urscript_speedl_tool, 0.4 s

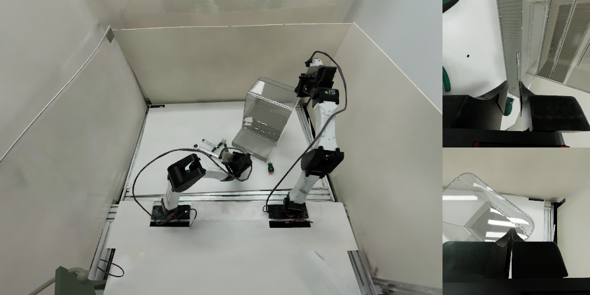R 364 589 698, -13 42 90, 99 4 13, 0. L 129 889 481, 24 49 84, 28 -86 42, 22. Camera 954, -2 85 52, 100 2 0

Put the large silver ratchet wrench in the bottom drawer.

speedl(in_tool([0.021, -0.002, -0.007, -0.01, 0.07, -0.02]), a=5) # right
rq_move(255) # right
speedl(in_tool([0.000, 0.002, -0.001, 0.00, 0.00, 0.00]), a=5) # left
rq_move(191) # left
